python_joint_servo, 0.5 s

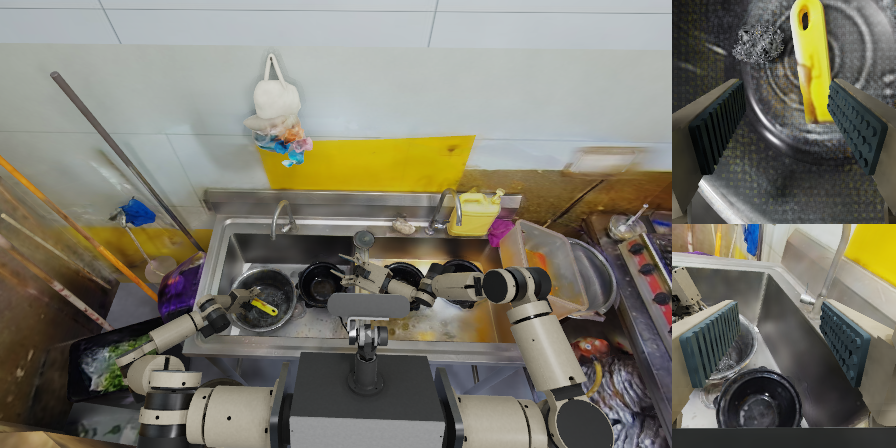R joints 40 103 110 68 -53 -39 -8, 481 70 165, 51 80 -32, 86 -43 27, 49. L joints -138 -49 146 -97 -31 42 80, 474 398 -151, 38 -32 -87, -66 56 -50, 50. Camera -103 46 1269, 56 3 -83, 4 -100 -1
right.servo_j([0.697, 1.800, 1.928, 1.194, -0.917, -0.682, -0.133])
right.gripper.move(0.049)
left.servo_j([-2.413, -0.851, 2.550, -1.686, -0.537, 0.738, 1.401])
left.gripper.move(0.050)

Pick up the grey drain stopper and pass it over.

right.gripper.move(0.050)
left.servo_j([-2.381, -0.820, 2.497, -1.766, -0.545, 0.791, 1.406])
